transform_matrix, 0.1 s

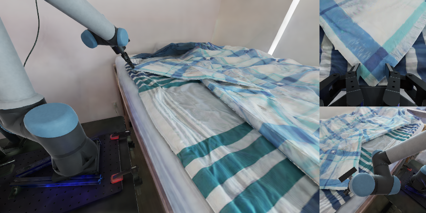R 467 -318 231, 0 -50 -87, -100 -1 0, 46. Camera -380 -212 466, 77 -29 -57, -34 -94 1
matrix: 0.007 -1.000 0.002 0.467 -0.866 -0.007 -0.500 -0.318 0.500 0.002 -0.866 0.231; gripper: 0.046

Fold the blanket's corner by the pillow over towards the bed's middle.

matrix: 0.006 -1.000 0.006 0.467 -0.865 -0.008 -0.502 -0.318 0.502 -0.002 -0.865 0.229
